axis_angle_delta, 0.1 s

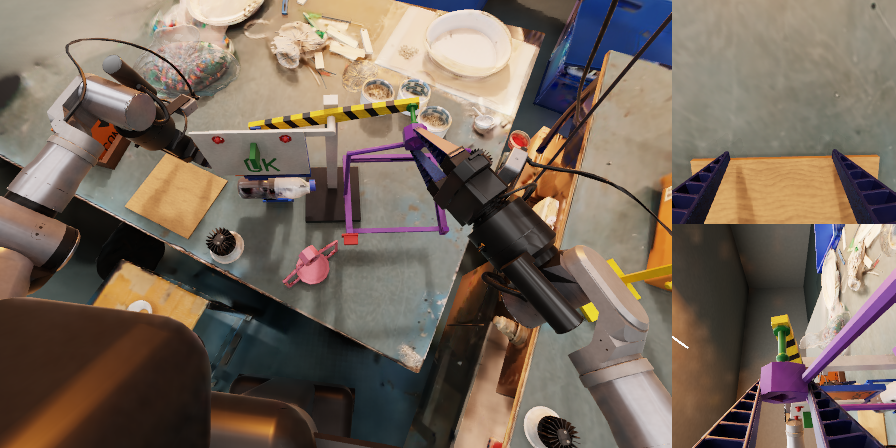R 461 -258 324, 79 62 0, 0 1 -100, 40. L 555 247 27, 25 -9 -97, -34 -94 0, 96. Camera 146 -165 762, 35 4 -94, 11 -99 0

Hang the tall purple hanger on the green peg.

right position: 0.8 0.0 0.0; rotation: -0.70 0.19 -0.69 0.2; gripper: 2.7
left position: 0.0 0.0 0.0; rotation: -0.82 0.41 0.40 0.1; gripper: 9.6
